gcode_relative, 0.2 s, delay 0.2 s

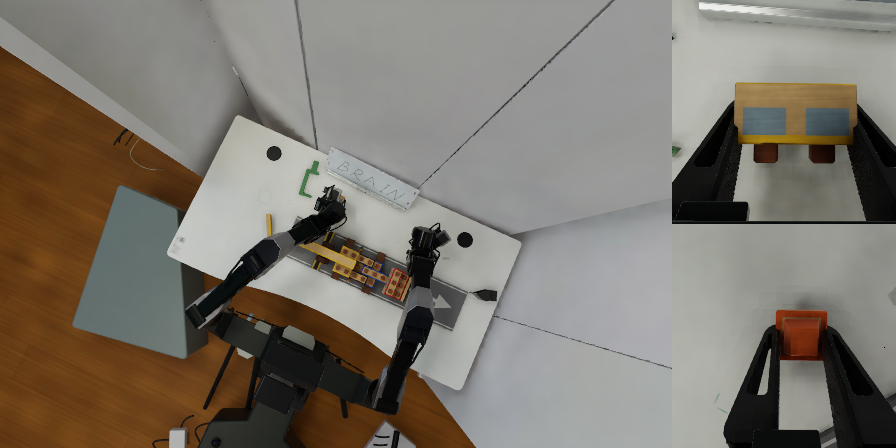R 533 -281 49, 43 -26 -86, -52 -86 0, 31. L 551 95 42, 70 1 -71, 1 -100 0, 63. Camera 330 -4 1430, 10 4 -99, 41 -91 0

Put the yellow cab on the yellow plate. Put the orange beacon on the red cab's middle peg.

T1 G91 G1 X-3.3 Y2.1 Z12.8 A0.3 B0.2 C0.5 S0.4
T2 G91 G1 X-3.6 Y-0.2 Z9.3 A1.6 B0.2 C-1.9 S21.9
